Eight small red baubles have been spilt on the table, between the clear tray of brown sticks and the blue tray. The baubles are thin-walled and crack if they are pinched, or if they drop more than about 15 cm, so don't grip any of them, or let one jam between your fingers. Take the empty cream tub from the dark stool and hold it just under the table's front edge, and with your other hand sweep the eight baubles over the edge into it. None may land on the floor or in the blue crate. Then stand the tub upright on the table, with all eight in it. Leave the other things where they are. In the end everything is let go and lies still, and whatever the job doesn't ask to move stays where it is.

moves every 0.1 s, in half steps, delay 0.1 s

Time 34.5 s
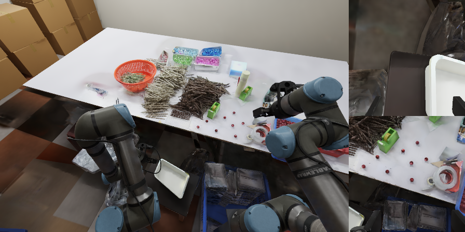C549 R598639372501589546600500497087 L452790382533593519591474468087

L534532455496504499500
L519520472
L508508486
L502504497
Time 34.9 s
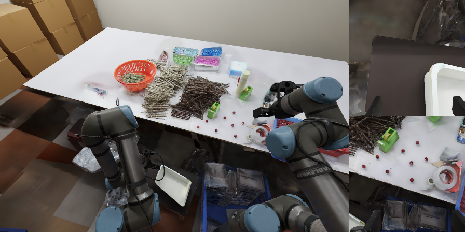C549 R598639372501589546600500497087 L456794376533593517591473467087

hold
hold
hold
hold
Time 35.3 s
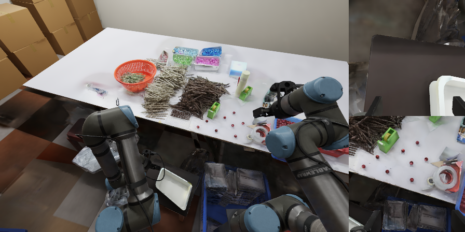C549 R598639372501589546600500497087 L456794376533593517591473467087

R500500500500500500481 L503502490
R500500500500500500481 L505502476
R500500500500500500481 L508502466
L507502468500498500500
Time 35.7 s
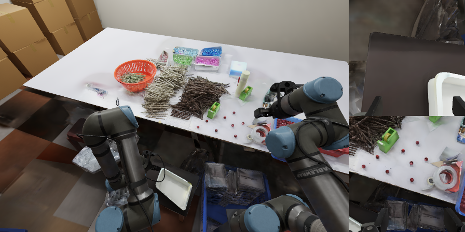C549 R598639372501589546600500497068 L457795373533593517591474467087

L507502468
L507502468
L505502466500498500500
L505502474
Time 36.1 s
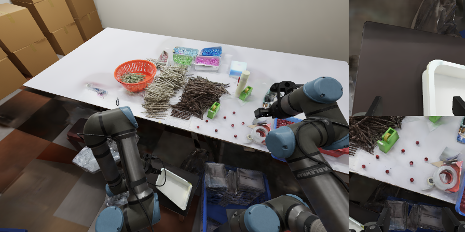C549 R598639372501589546600500497068 L458795367533593517591474468087

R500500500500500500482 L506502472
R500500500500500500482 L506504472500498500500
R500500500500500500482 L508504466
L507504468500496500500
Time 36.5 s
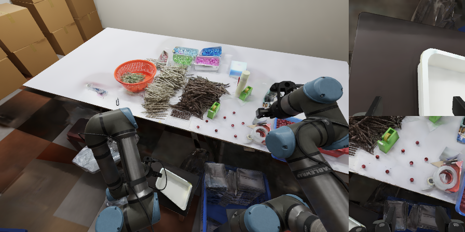C549 R598639372501589546600500497050 L460796362533593518591474469087

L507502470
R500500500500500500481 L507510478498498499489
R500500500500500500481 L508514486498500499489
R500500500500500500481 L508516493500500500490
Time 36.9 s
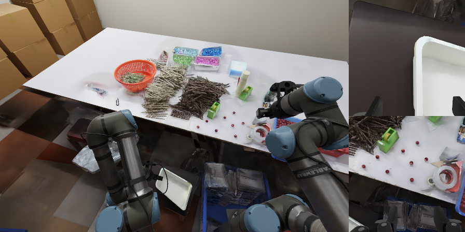C549 R598639372501589546600500497035 L461797358533593518592473470077

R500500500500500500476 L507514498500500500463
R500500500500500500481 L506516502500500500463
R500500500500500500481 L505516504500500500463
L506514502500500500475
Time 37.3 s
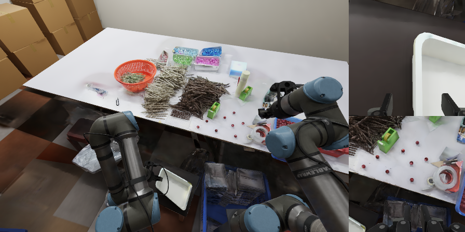C549 R598639372501589546600500497012 L462800358533593518592473470050

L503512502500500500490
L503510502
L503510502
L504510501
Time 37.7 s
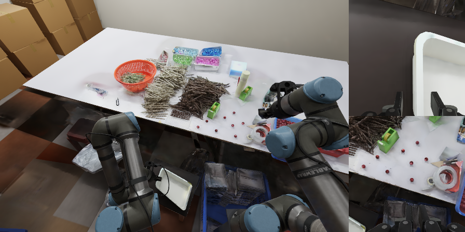C549 R598639372501589546600500497012 L463802358533593518592473470039

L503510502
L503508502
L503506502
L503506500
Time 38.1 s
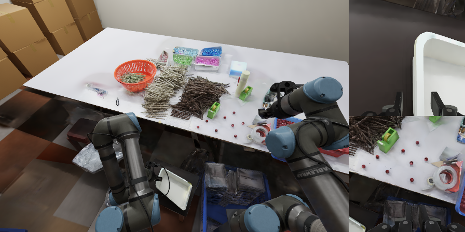C549 R598639372501589546600500497012 L463803358533593518592473470039

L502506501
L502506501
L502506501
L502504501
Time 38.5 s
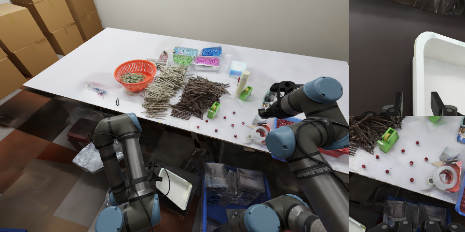C549 R598639372501589546600500497012 L464804359533593518592473470039

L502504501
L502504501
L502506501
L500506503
